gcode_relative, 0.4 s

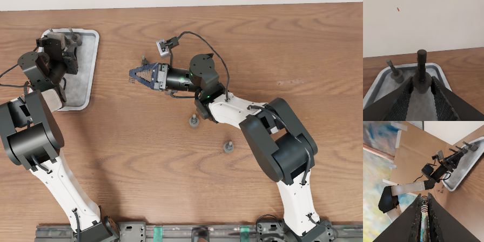R 396 164 200, 13 99 5, 39 -1 -92, 14. L 570 404 73, 94 -17 -29, -18 -98 -1, 26. Camera 24 24 895, 33 3 -94, -1 -100 -3

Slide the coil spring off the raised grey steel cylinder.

T1 G91 G1 X-1.6 Y7.7 Z-11.2 A0.6 B12.5 C-2.0 S8.7
T2 G91 G1 X6.0 Y2.0 Z-21.0 A-0.1 B-0.1 C1.2 S15.8
